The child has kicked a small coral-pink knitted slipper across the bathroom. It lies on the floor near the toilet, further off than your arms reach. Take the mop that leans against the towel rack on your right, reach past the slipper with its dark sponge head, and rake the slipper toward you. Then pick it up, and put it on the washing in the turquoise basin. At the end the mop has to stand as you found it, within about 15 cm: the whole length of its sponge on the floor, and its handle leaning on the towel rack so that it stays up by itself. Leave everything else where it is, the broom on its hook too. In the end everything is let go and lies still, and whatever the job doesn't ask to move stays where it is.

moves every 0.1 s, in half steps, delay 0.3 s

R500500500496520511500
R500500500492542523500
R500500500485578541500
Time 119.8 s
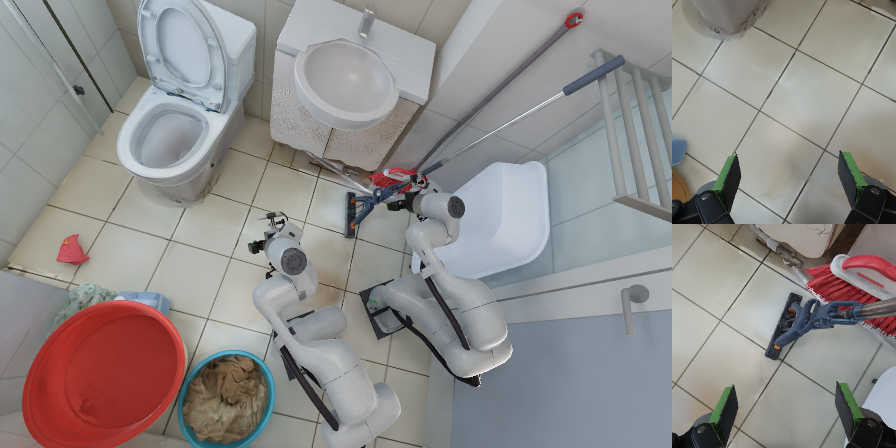C564 R629768395483587546592498539087e672728250 L502769343480587545594503535088e574727210

R500500500479604552500
R504502501477622560500
R506504502473632563500
R506504502473634565500
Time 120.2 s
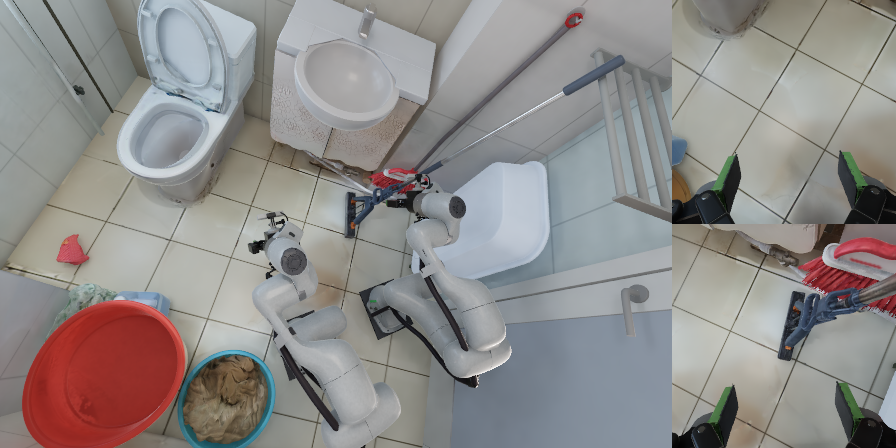C564 R629768395481587546598512517087e669728250 L502769343480587545594503535088e574727210

R506504502472632566500
R504502501476618562500
R503500499479606554500
R516474502488582547500
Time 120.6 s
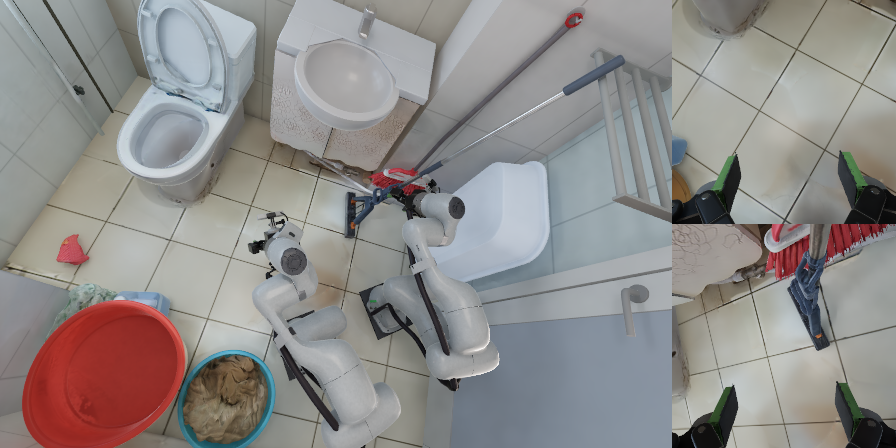C564 R629768395483587546578541452087e655727247 L502769343480587545594503535088e574727210

R528448504497562539500
R541424504504550537500
R546410502506546536500
R549404498507544539500
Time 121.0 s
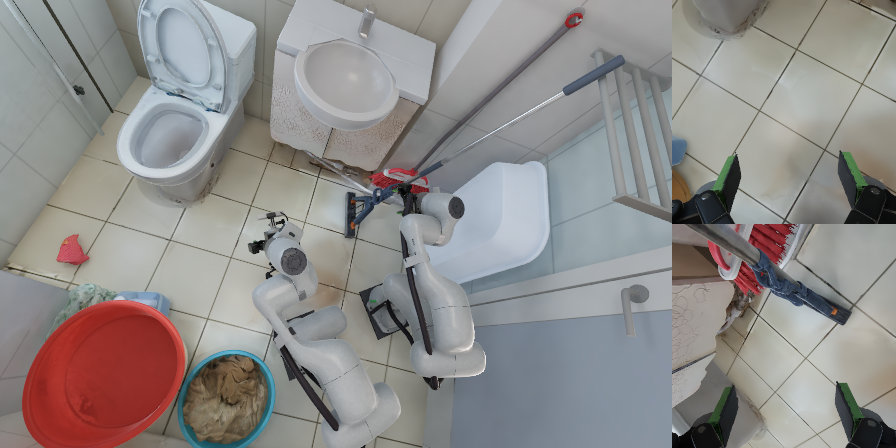C564 R630768396483587546531549419087e644728247 L502769343480587545594503535088e574727210

R547404498509544539500
R547406498509542539500
R547406498509542541500
R547408498507540541500
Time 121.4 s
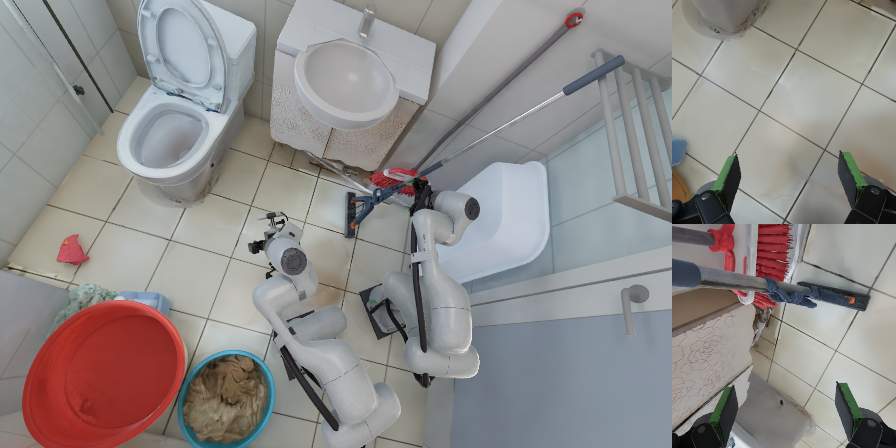C564 R638758399481583553503554416087e639728247 L502769343480587545594503535088e574727210

R547406498506540543500
R547406500506538543500
R548408502505538544500
R549408505505536544500
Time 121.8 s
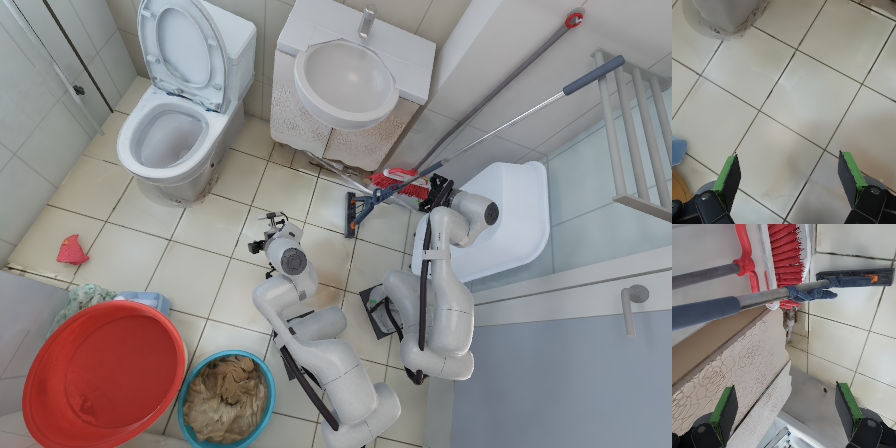C564 R646745400478576561475556421087e635728247 L502769343480587545594503535088e574727210

R550410509505536546500
R551410512503534546500
R550410516502534547500
R552410516502532547500
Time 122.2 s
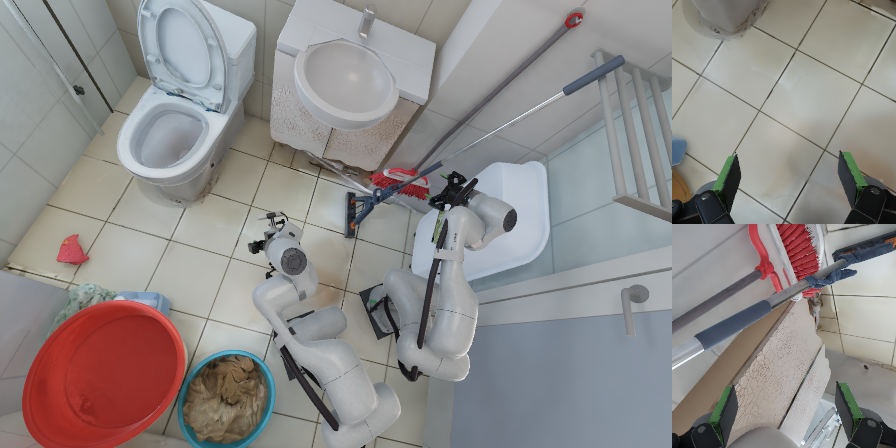C564 R654733400475569569450551431087e632728248 L502769343480587545594503535088e574727210

R553410519502532547500
R553410517502530549500
R553410517502530549500
R553408517502528549500
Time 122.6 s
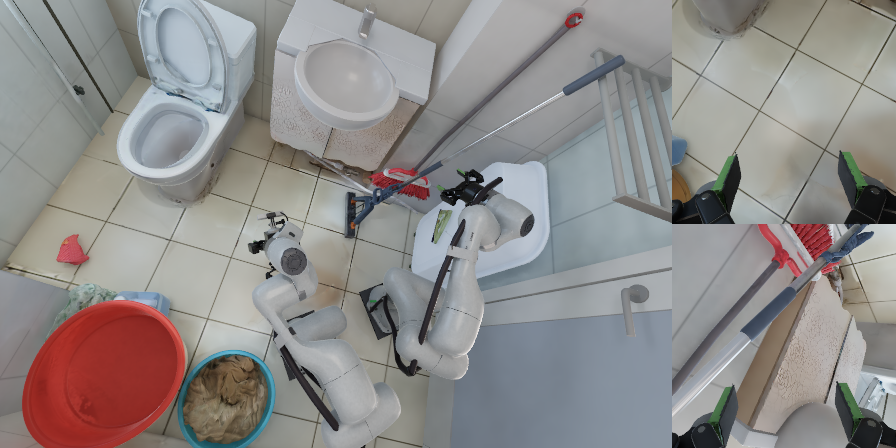C564 R661720401474561575428540443087e631726251 L502769343480587545594503535088e574727210

R553408517502528549500
R553408517503526552500
R556408516503524552500
R556408516503524552500
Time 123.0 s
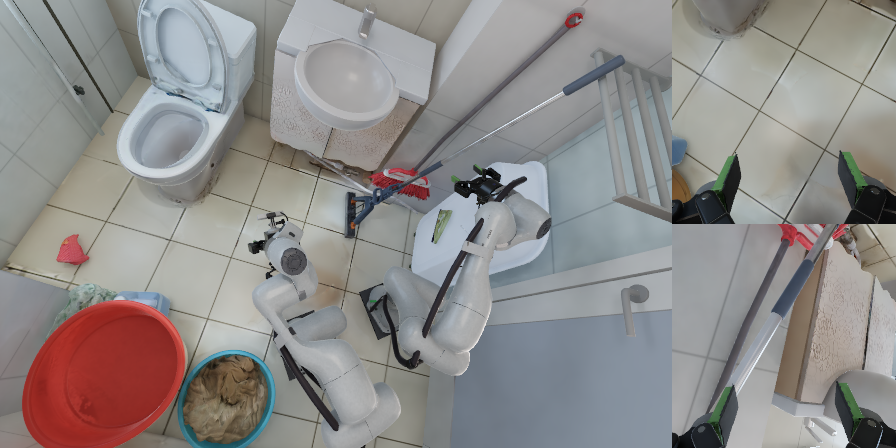C564 R669708403473553581413523456087e631722255 L502769343480587545594503535088e574727210

R556408516502522554500
R553410519503522552500
R551414523501522551500
R536432547501518545500
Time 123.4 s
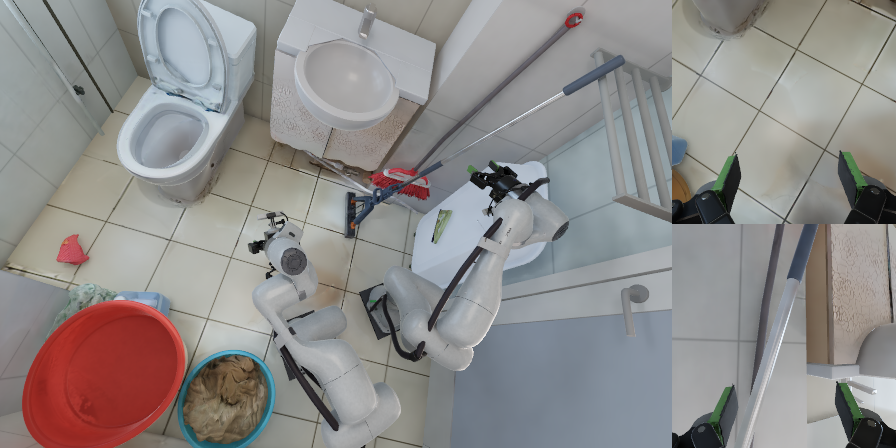C564 R677696405472544585405501469087e632718259 L502769343480587545594503535088e574727210

R526450571501516539500
R509476588501512528500
R497494592500508517500
R490498577500506511500
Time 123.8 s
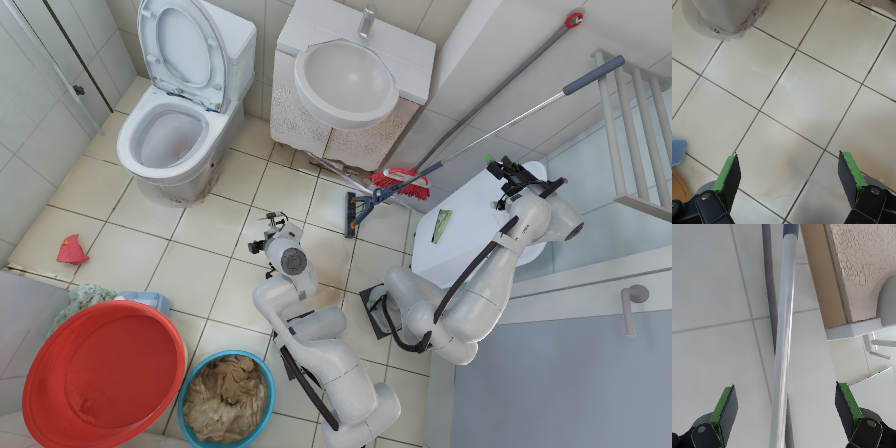C564 R683686408472536589405479478087e634714265 L502769343480587545594503535088e574727210

R486498563502504507500
R484494550504502506500
R485490543504502506500
R486488533504500506500
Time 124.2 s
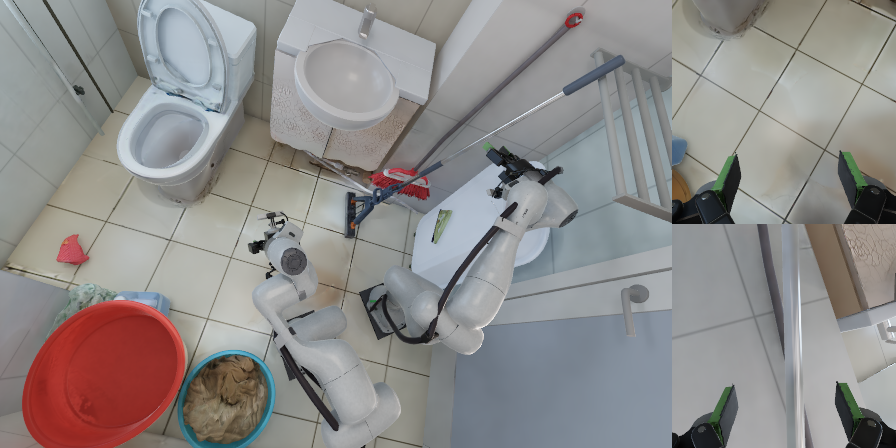C564 R684687419473535590406472482087e636710271 L502769343480587545594503535088e574727210

R487490531
R490490528
R490490528
R489490530
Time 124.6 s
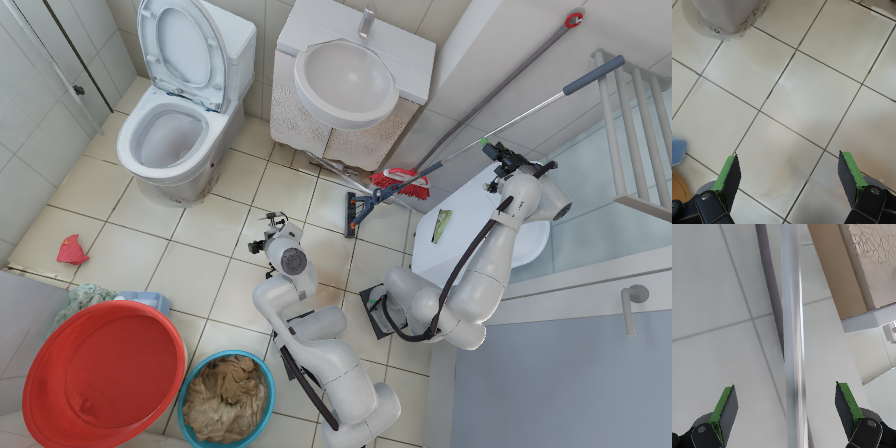C564 R682688424473535590406471483087e637708273 L502769343480587545594503535088e574727210

R491488524
R491488524
R491488524
R493486521
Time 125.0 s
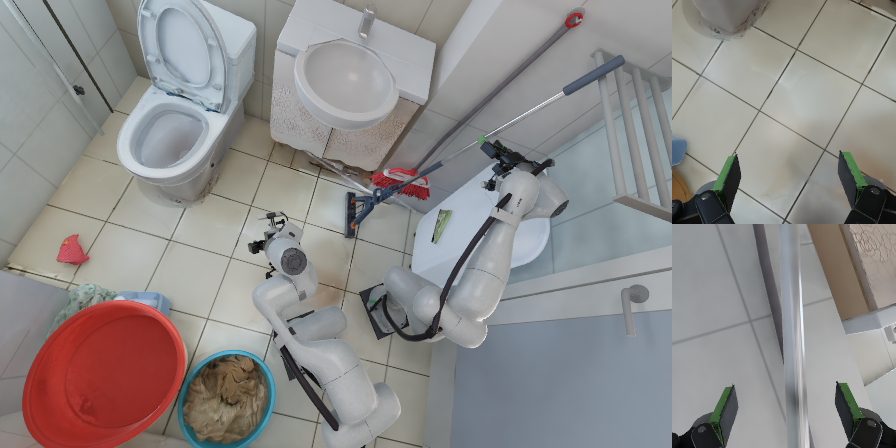C564 R682689427472535590406470483087e638708274 L502769343480587545594503535088e574727210

R493484519
R495484515
R495482513
R495482513
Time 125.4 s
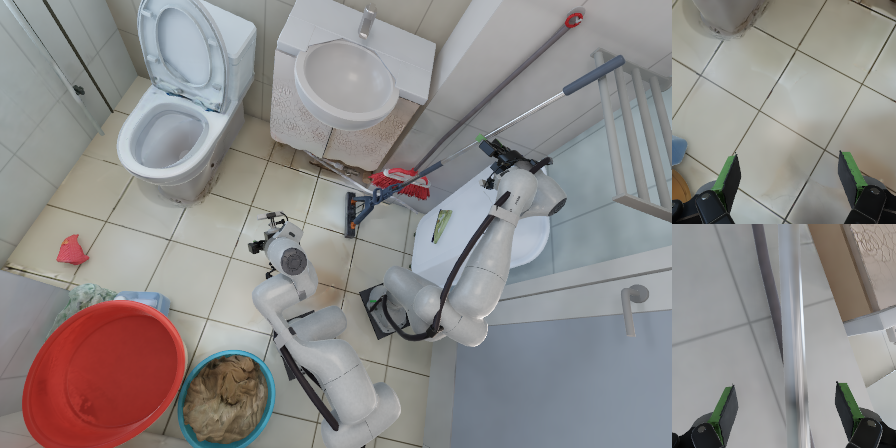C564 R681690428472535590406470483087e638707275 L502769343480587545594503535088e574727210

R495482513
R496486511
R497492508
R499496504
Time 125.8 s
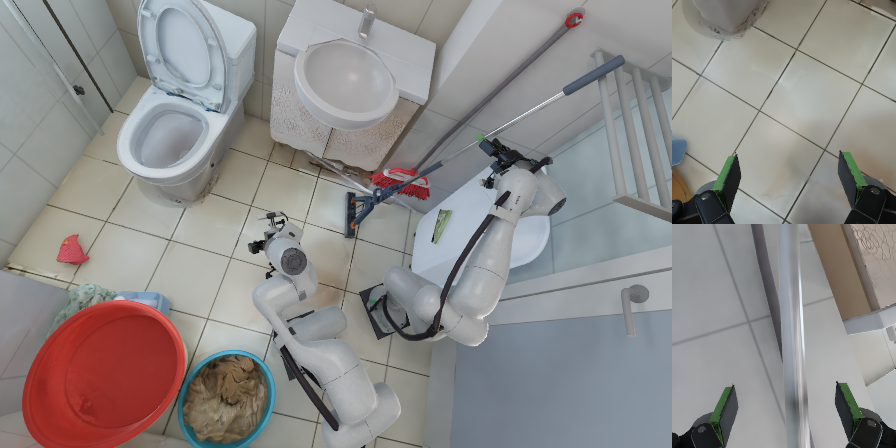C564 R681689429472534590406469483087e638707275 L502769343480587545594503535088e574727210

hold
hold
hold
hold
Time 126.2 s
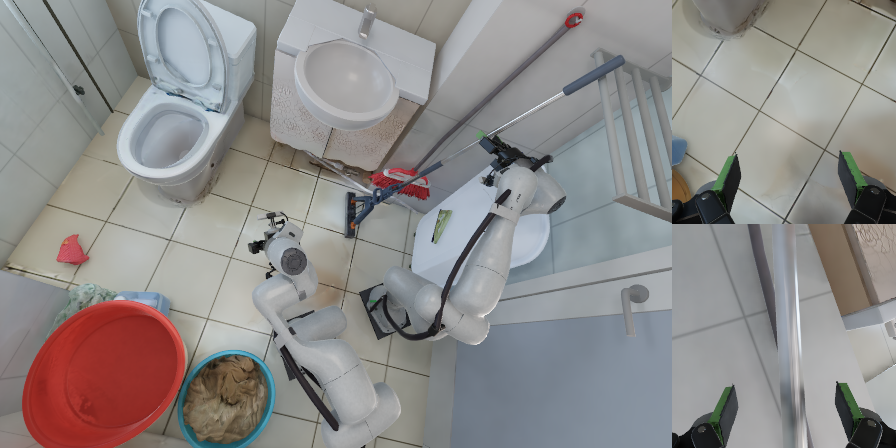C564 R680688430472533590407469482087e639707276 L502769343480587545594503535088e574727210

R501500498501500498460
R501500498501500498460
R501500498501500498460
R499502497500500500460
R499502497500500500460
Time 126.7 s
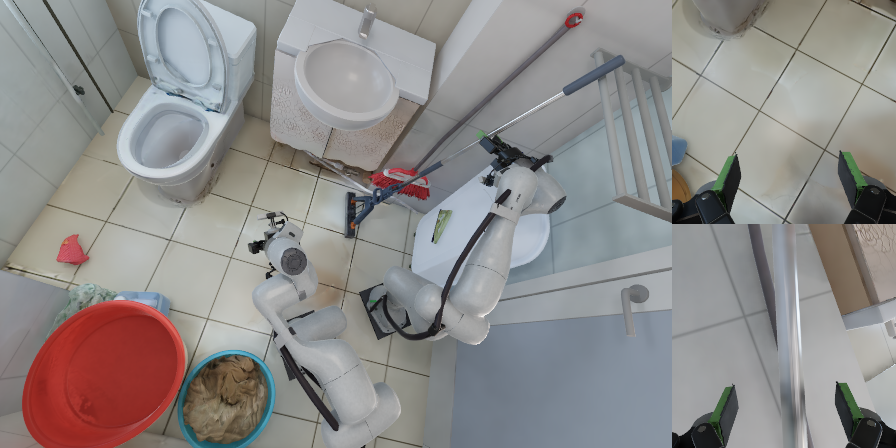C564 R681688430472533590407469482080e639707276 L502769343480587545594503535088e574727210

R499502497500500500460
R499502497500500500466
R510506497498502499479
R510506497498502499479
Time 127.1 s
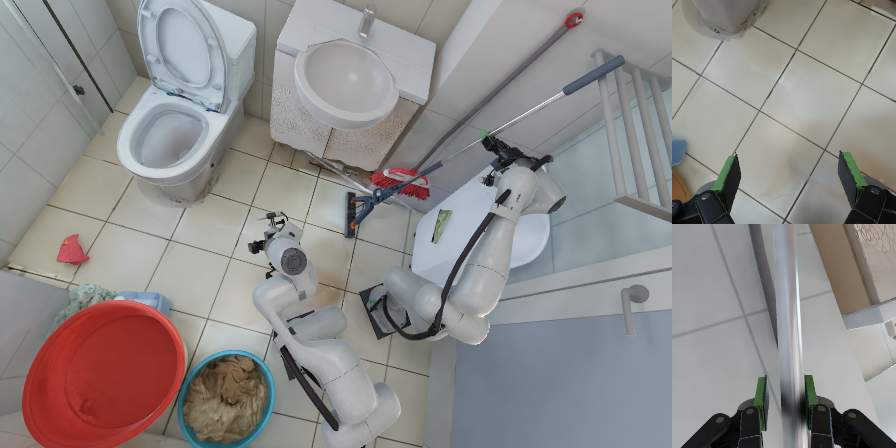C564 R680688431472532590407469482027e639707276 L502769343480587545594503535088e574727210

R510506497498502499479
R510506497
R508506496
R510506497
R510506497
R491500497499502497490
R471494498498502493490
R443486499497502490490
R415478500498502487490
R418478498498502489490
R408472497498502489490
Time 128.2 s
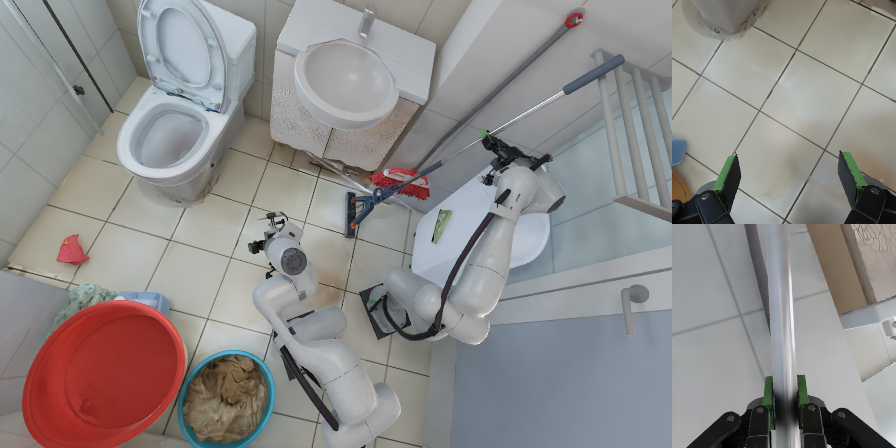C564 R679687431472532590406470482021e638707276 L502769343480587545594503535088e574727210

R406468494498502489490
R408464495500502489490
R404452496500500489490
R404440496500500489490
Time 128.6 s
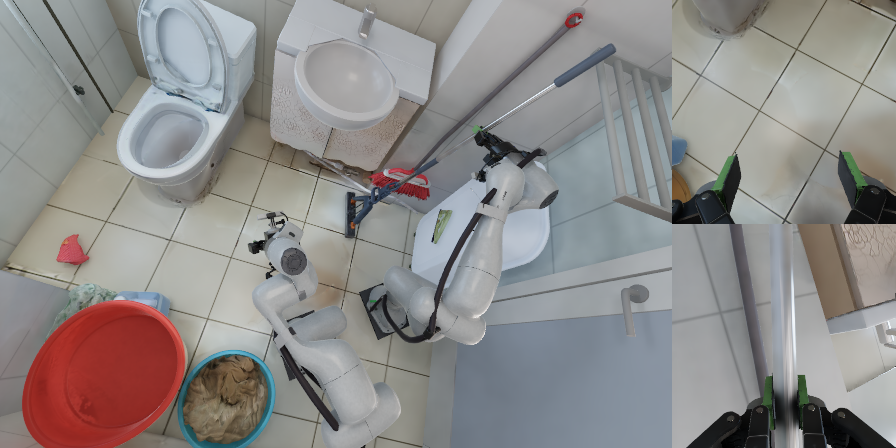C564 R670684431474534590405475482021e635708275 L502769343480587545594503535088e574727210

R404430496500500489490
R425432497501500492490
R423426483504494495490
R420420469506488496490e479506499
